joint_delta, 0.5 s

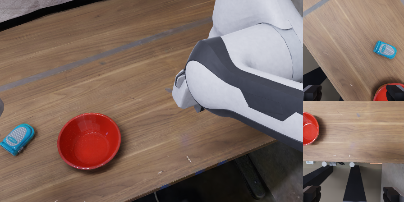R joints 1 -38 -1 -160 1 119 45, 321 -248 303, -4 2 -100, 0 -100 -2, 77. L joints 7 -8 -12 -149 -3 142 -11, 434 220 217, 1 -1 -100, 82 -57 2, 78. Camera 22 29 883, 50 -22 -84, -40 -92 0

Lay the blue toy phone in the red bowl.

R500500500500500500500501 L495679496613561554175500
